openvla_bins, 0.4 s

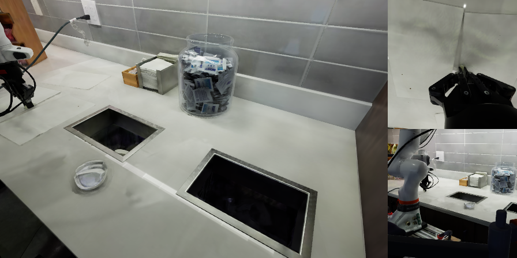R -644 -96 738, -1 80 60, -95 -20 25, 9. Camera 399, 2 -79 -61

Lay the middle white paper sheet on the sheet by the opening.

128 94 102 128 128 128 0
